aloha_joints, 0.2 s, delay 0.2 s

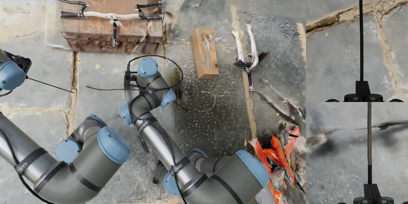R joints -38 -93 -106 -72 89 -51, 405 33 205, 1 0 -100, 97 23 1, 3. L joints -23 -70 -109 -89 90 157, 264 541 315, 0 0 -100, -100 0 0, 2. Camera 131 43 1131, 24 -9 -97, 28 -95 16
[-0.404, -1.222, -1.909, -1.552, 1.563, 2.732, 0.03, -0.658, -1.624, -1.853, -1.259, 1.561, -0.892, 0.04]

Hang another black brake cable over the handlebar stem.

[-0.404, -1.222, -1.909, -1.552, 1.563, 2.732, 0.00, -0.671, -1.649, -1.771, -1.324, 1.561, -0.924, 0.00]
